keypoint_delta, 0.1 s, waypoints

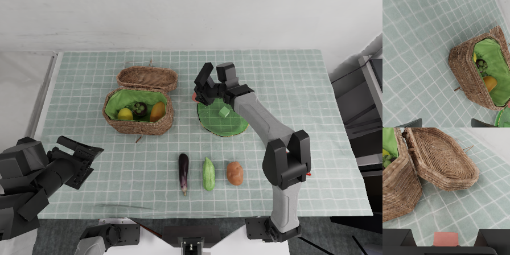R 32 692 381, -73 59 36, 45 2 89, 25. L -294 545 82, -8 82 57, 52 -45 73, 74. Camera 755, 0 94 33, 100 0 0

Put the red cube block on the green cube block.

R545455478510499525488497480 L500499501500500500500501500
